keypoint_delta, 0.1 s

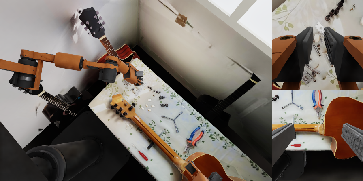R 230 668 -143, 16 97 19, 71 2 -71, 72. L 27 922 280, 38 92 1, 10 -3 -99, 17. Camera 979, 0 97 24, 100 0 0

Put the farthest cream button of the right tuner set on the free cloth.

R500500500500500500500500500 L503505499496501499494501508
